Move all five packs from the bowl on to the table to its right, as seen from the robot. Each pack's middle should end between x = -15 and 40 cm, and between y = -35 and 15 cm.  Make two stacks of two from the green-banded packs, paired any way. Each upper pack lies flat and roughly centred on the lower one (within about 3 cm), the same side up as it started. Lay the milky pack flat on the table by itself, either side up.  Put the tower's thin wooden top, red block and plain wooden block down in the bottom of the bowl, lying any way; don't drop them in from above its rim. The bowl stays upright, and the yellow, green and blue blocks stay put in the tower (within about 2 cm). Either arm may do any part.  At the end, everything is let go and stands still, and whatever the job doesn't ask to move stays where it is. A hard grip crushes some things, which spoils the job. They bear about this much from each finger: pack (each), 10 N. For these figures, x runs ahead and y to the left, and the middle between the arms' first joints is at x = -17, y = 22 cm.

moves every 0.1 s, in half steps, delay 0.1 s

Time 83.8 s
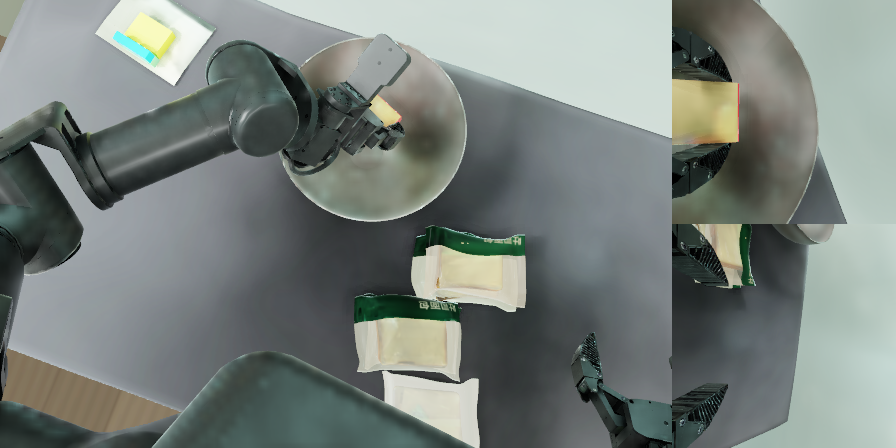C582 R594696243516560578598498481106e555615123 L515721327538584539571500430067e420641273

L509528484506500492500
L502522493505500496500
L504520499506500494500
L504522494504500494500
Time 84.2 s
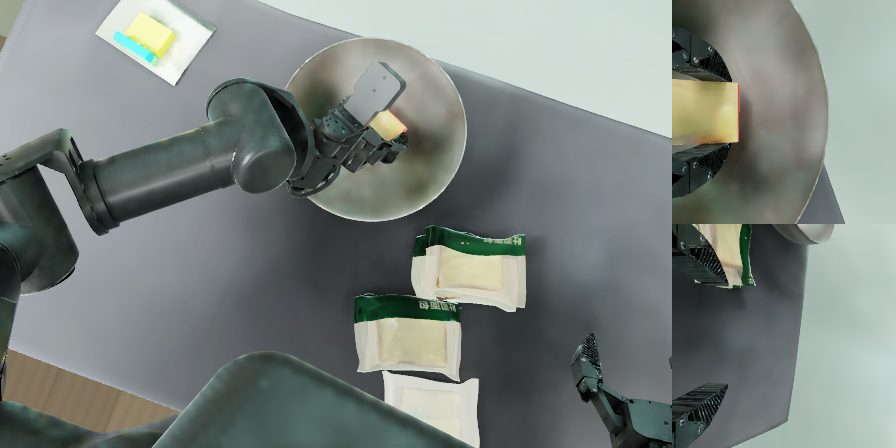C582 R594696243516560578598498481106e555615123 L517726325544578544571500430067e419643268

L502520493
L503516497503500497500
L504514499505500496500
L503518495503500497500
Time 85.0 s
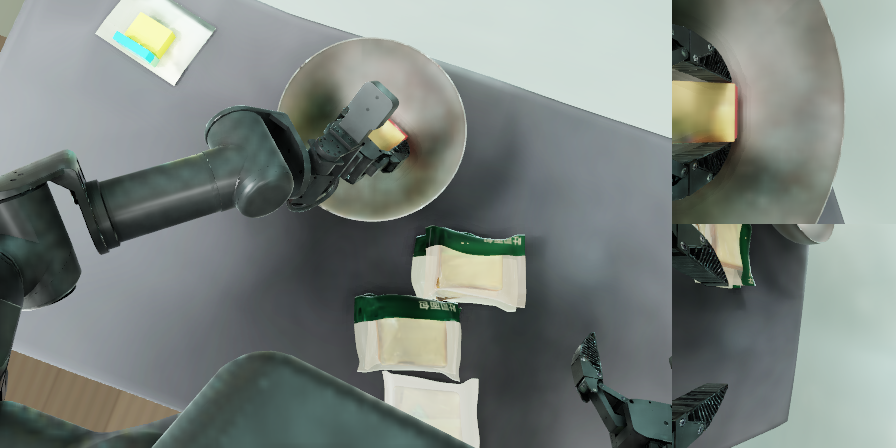C582 R594696243516560578598498481106e555615123 L518732324547574547571499430074e419646265

L498502501501500502506
hold
hold
hold
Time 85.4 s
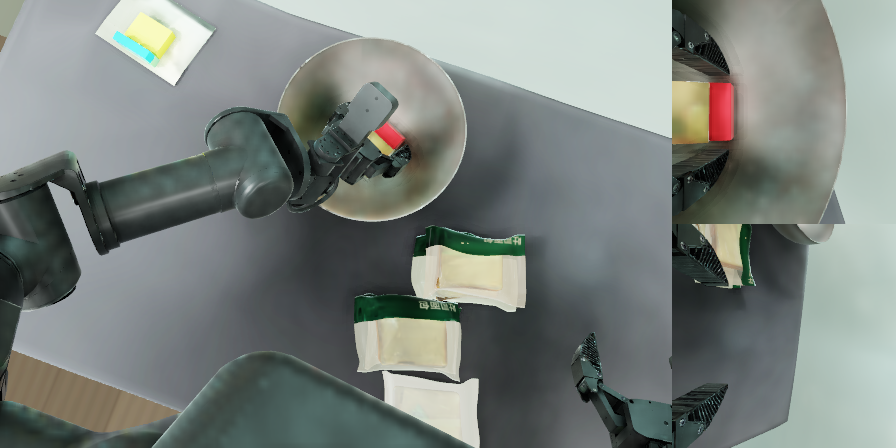C582 R594696243516560578598498481106e555615123 L518732324547574548571500430085e418645265

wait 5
L496468495
L490434491
L485404486499500498506
L478394478499500498506
L473392471501502497513
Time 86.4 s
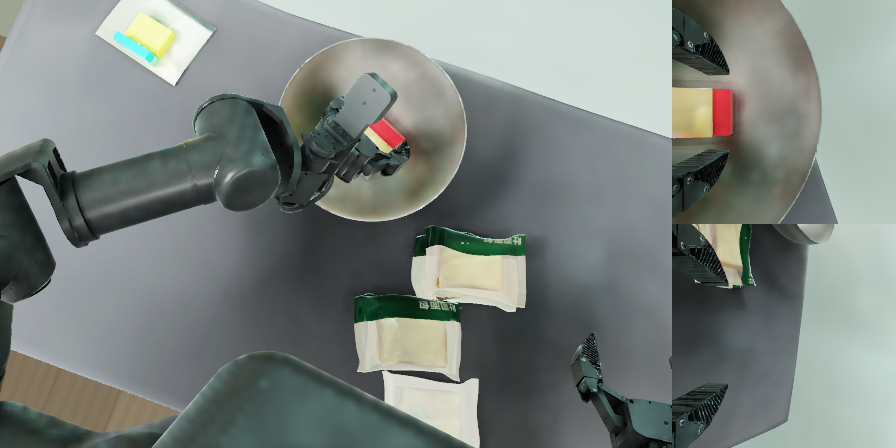C582 R594696243516560578598498481106e555615123 L515718322546575547572500430087e412642266

L472394467501502497511
L473408471499500498513e459484486
L478418478501500497509e468490487
L487454487499500498505
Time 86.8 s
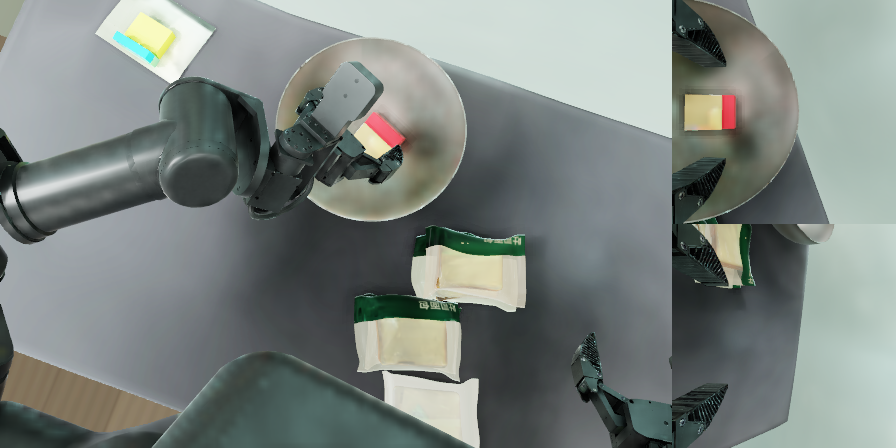C582 R594696243516560578598498481106e555615123 L510698316547575547571500430101e402638265

L495486497
hold
hold
hold
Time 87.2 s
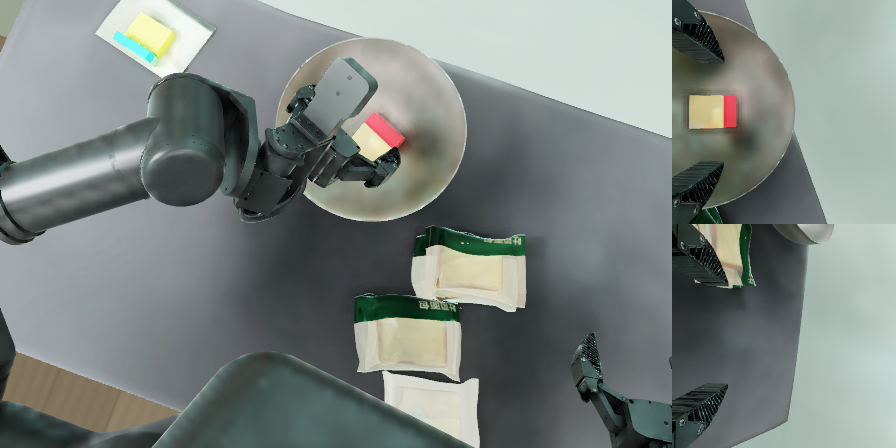C582 R594696243516560578598498481106e555615123 L508695315547575547571499430105e400637265

hold
hold
hold
hold
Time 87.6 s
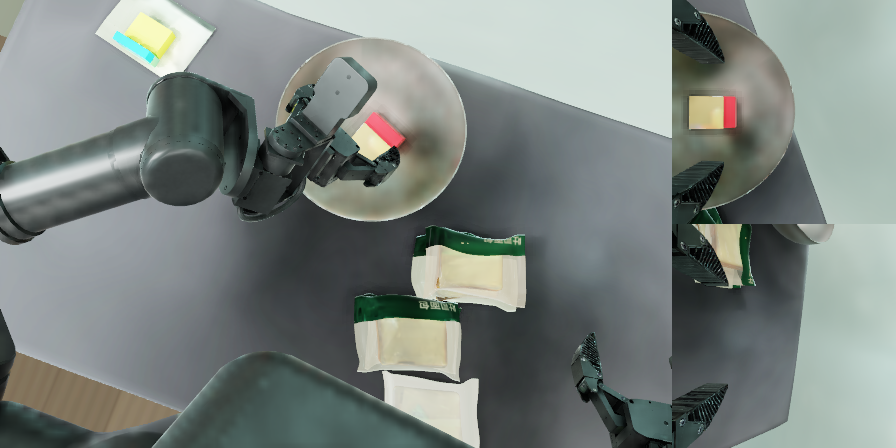C582 R594696243516560578598498481106e555615123 L508695315547575547571499430105e400637265

hold
hold
hold
hold
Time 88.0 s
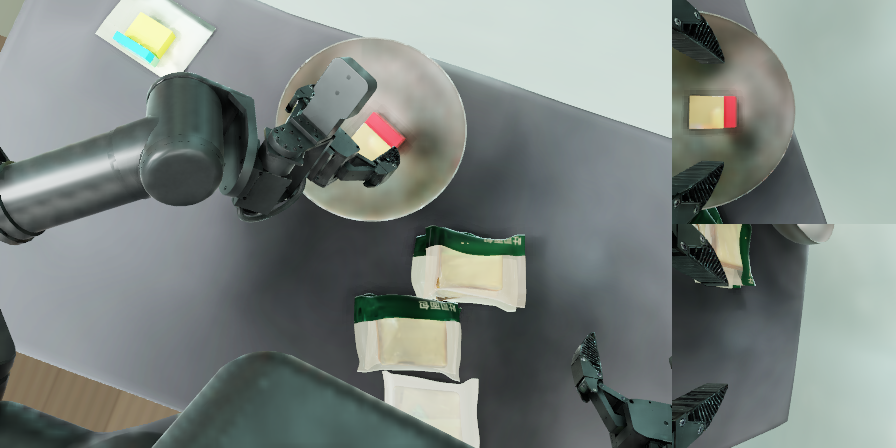C582 R594696243516560578598498481106e555615123 L508695315547575547571499430105e400637265

hold
hold
hold
hold
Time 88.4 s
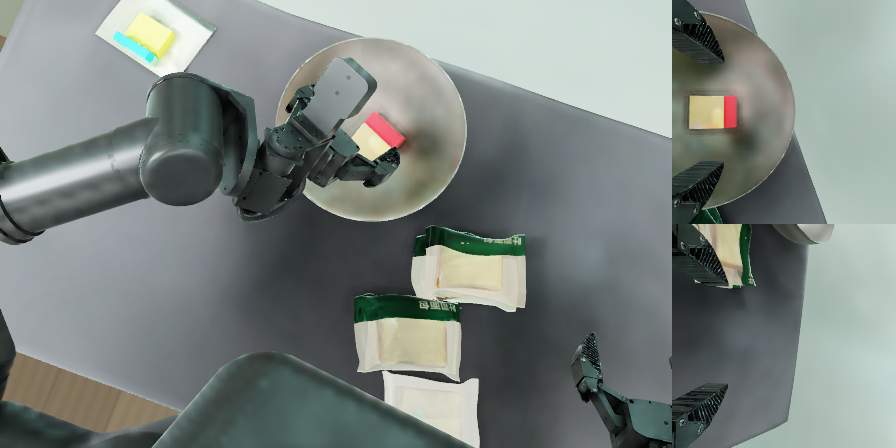C582 R594696243516560578598498481106e555615123 L508695315547575547571499430105e400637265

done
